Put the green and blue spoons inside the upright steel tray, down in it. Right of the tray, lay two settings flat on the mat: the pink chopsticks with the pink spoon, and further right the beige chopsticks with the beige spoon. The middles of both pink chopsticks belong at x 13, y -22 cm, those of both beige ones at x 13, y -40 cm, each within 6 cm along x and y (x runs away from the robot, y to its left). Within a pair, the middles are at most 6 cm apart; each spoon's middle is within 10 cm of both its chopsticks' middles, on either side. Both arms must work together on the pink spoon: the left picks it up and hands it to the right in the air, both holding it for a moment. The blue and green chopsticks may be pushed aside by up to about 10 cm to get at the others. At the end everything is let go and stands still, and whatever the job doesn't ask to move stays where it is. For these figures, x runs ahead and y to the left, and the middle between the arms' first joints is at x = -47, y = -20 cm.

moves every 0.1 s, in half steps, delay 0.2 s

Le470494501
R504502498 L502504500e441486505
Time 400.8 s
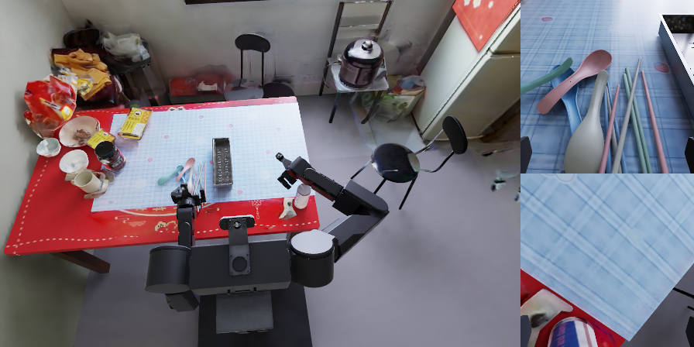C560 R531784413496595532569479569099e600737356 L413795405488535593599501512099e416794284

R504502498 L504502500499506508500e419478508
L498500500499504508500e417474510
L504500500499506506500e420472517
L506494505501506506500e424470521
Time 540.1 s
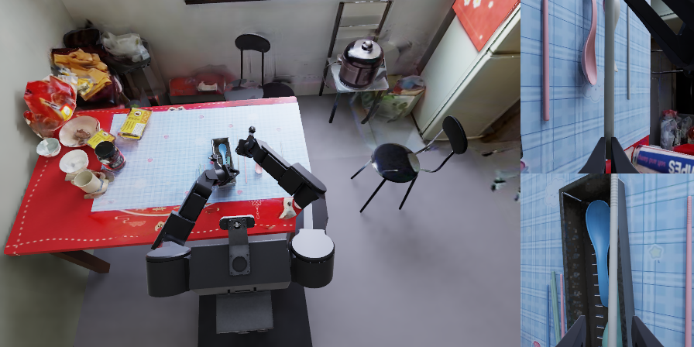C560 R468786448444574537581558508029e550748379 L470787420570552549557418506003e398777333

R494516501
R500512502
R502508500
R502506498500500500471
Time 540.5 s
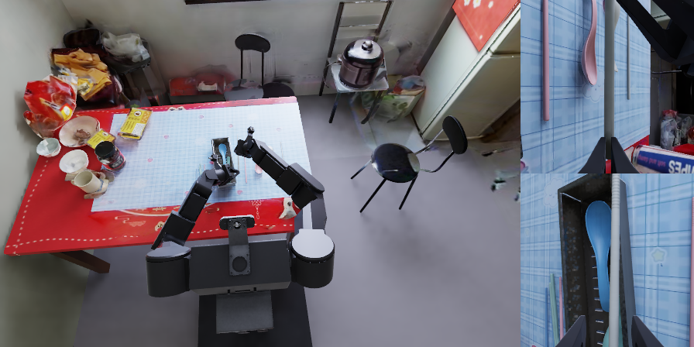C560 R466788449444574537581558508029e549748380 L470787420570552549557418506003e398777333

R500504498500500500471
R500504498500500500487
R500504496
R500504496
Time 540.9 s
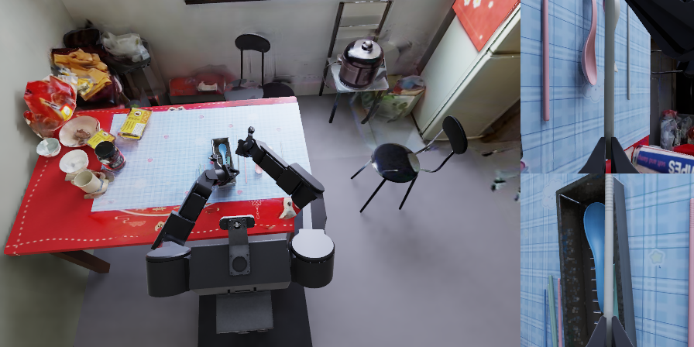C560 R466788449444574537581558508003e549748380 L470787420570552549557418506003e398777333

R500504496
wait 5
L500500500500500500519
L500500500500500500519
L500500500500500500514
hold
hold
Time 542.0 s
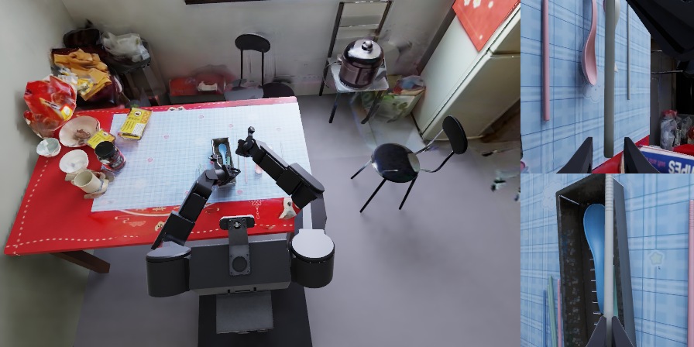C560 R466788450444574538581558508003e549749380 L470787420570552549557418506020e398777333

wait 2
L475490490500500502493
L448482479502500504493
L428478479503498506500
R530504505500500496498 L419496486502496520500
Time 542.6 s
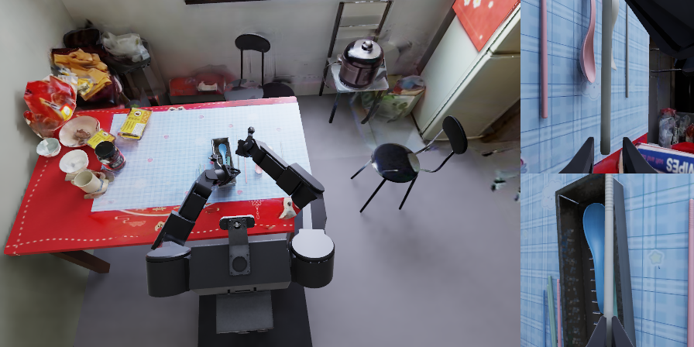C560 R467788449444574537581558508003e549749380 L471785419571552548556418505016e397777333

R560508508501500492498 L422516495501494530500
R573508511501500490498 L438516496501496532500
R581514516502502482498 L446518493501498532500
R571514515504500474498 L440512498503498534500
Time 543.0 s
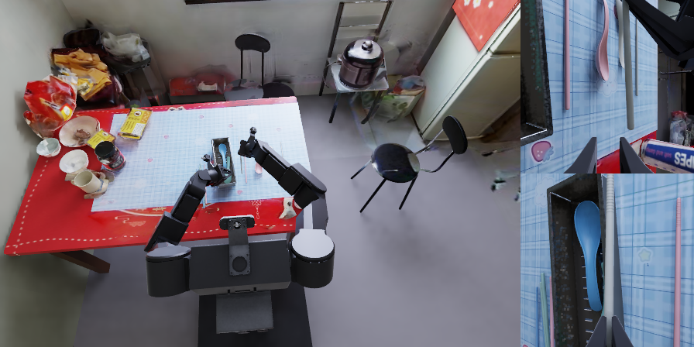C560 R472789450446576537583556508003e551748379 L462785417565558549563423507014e391775331

R557508513504498476498 L440516498501496532500
R560498520506500476498 L438518498501496532500
R574496529508502475498 L438518496501498534500
R570498525506500476498 L438516496501498532500
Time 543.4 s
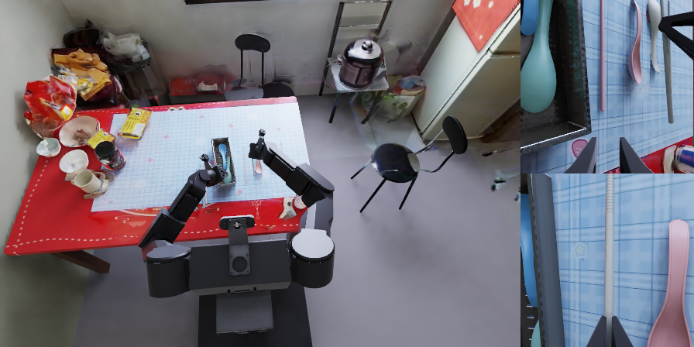C560 R485796450458583536590542508003e558746379 L456787417553568550576435507014e387770334

R570500525506500476498 L436516498501496532500
R572502527506500474498 L434518498501496534500
R572502527504502474498 L438516496499498532500
R576502527504504474498 L434516498501496532500
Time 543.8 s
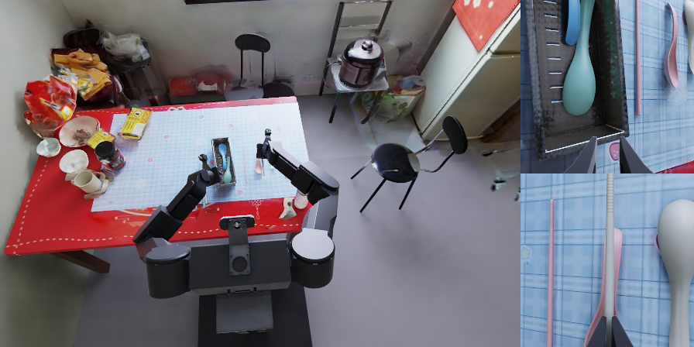C560 R497799452472588538596526510003e562742380 L449790417539577551587451509014e384765336

R576502527506502474498 L432518498501496534500
R574502525506502476498 L434520494499496532500
R558524522504502482498 L426518497501494536500
R538542520503502488498 L418522498498494542500
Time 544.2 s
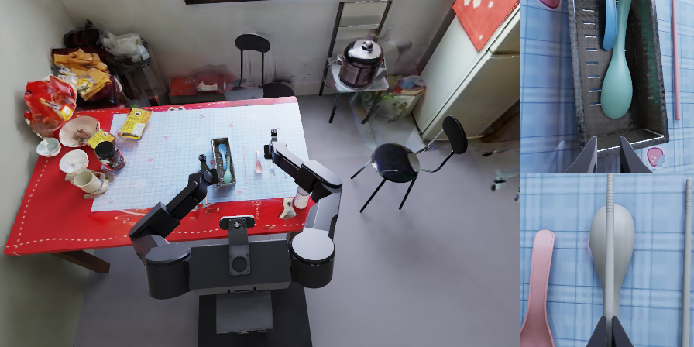C560 R510804455488591540599509511003e563739380 L443793416524582552594467509014e381761339

R527532515503504492498 L434518498497496530500
R512534503 L435524504499494528500
R494540499 L425536505499492536500
R496532498 L430550514495492528500e489478509
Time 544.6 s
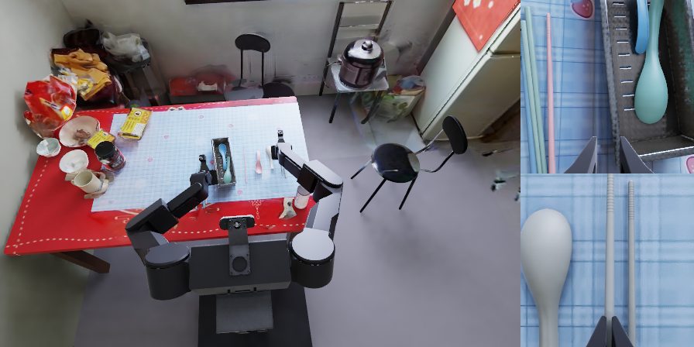C560 R519809458495590543600501509003e564739380 L438795417508584553598485510014e380756343

R502514498 L440552522499494514500
R504500502 L448548521497494508500
R502496504 L458542514495494506500
R504496504 L465536513497494506500
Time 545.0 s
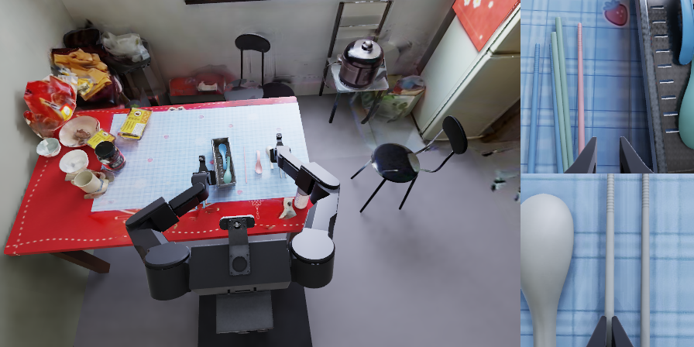C560 R518814457495591542600501509003e562741380 L431802421496584554599497511014e380754345

R504498504 L475532508498496504500
R504498504 L487528507
R502496504 L493522505
R500496504 L495518506
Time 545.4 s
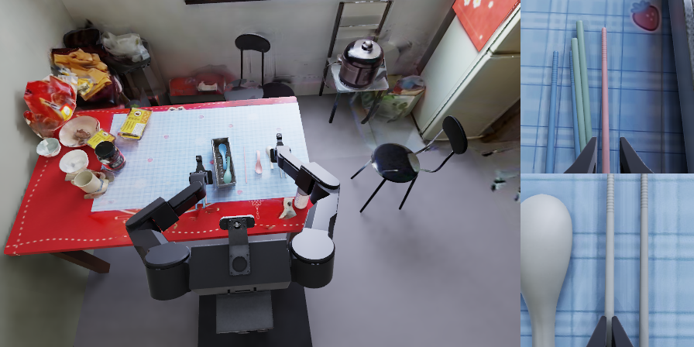C560 R518814457495591542600501509003e562741380 L426807424493584553599500513014e381755345

R498496502 L494520503
L494522503
L494522503
L494516501
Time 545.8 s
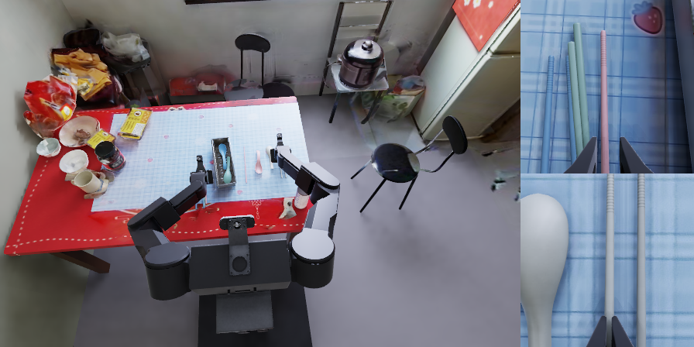C560 R519814457496591542600501509003e562741380 L426809426493584553599500513014e382756345

L494510499
L496508498
L496506498
L498504498
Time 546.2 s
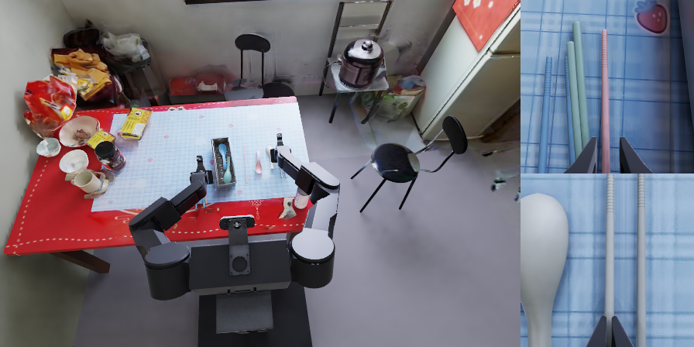C560 R519814457496591542600501509003e562741380 L425811426493585553599500514014e382756345

L498504498
hold
hold
hold
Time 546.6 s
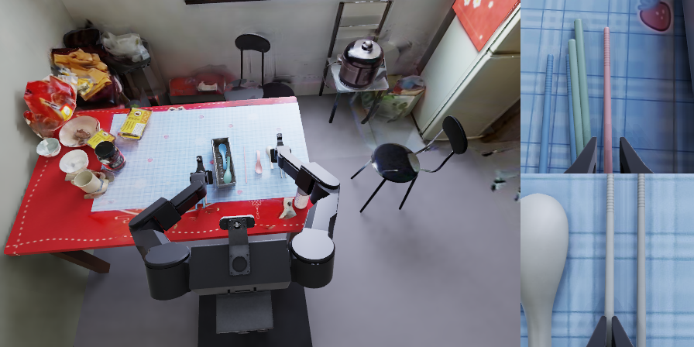C560 R519814457496591542600501509003e562741380 L425812426492585553599500514014e382757345

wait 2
R500500500500500500514 L502502502
R500500502500500500512 L504506502
R500500500500500500509 L506508505
L506510503
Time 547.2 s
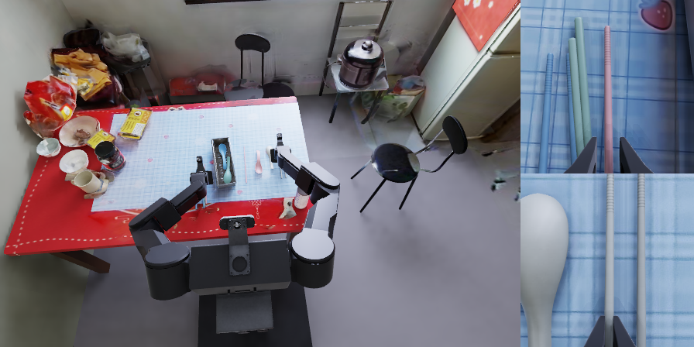C560 R519814457496591542600501509009e562741380 L425812426492585553599500514014e383757345

R500468500 L502510502
R502440502 L500508502
R491428507 L498506502
R505422509 L500506502
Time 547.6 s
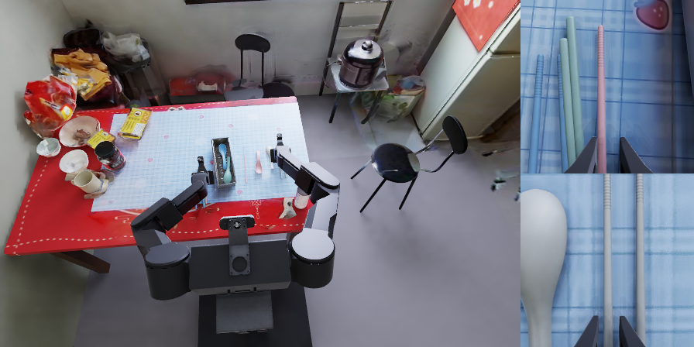C560 R518813457496591540600500509013e562740380 L426814427492585553599500514014e384758346

R514428499 L500508502
R510438499 L500508500
R512432501 L498508498
R515430493 L498508496
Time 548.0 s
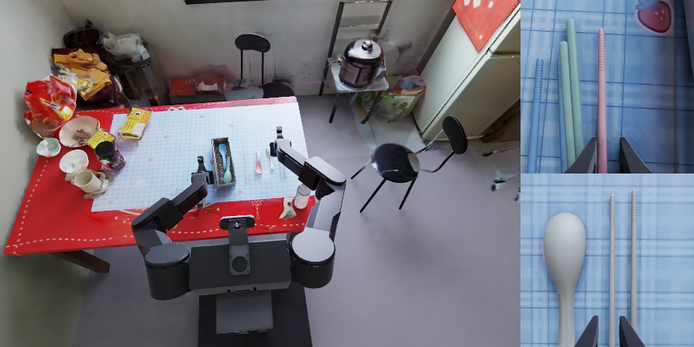C560 R518799457496591541600501509013e566734381 L426814428492584553599500514014e384758346

R518434498 L496508496
R512460501 L496508496498498500495
R504488498 L496508496498500500495
L498508496498500500494
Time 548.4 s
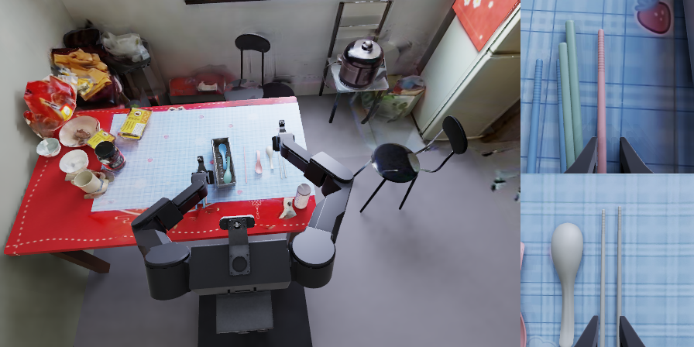C560 R521787457496591542600500510013e571728381 L426814428492584553599500514013e384758346

R504502498 L499506494498500500495
R504502498 L501506494498500500495
R506502499 L501506494
R506502499 L500504496
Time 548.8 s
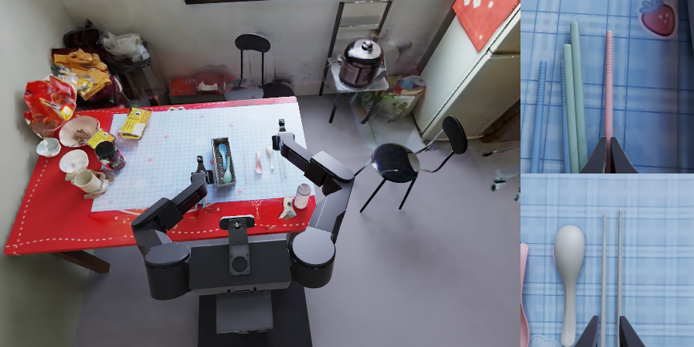C560 R520787457495590543599500510013e572728381 L425814428492584553599500515003e384758346

R504502498 L500504496
L494498497500500500505
L490490501
L490478499
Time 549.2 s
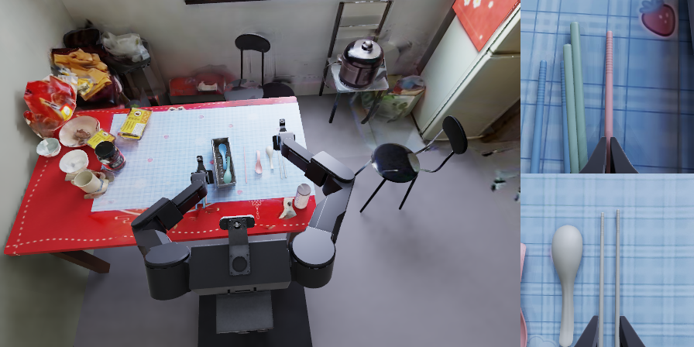C560 R521787457496590543600500510013e572728381 L425814428492584553599500515003e384758346

L488466501
L486442503
L487426509
L481420514508502505500
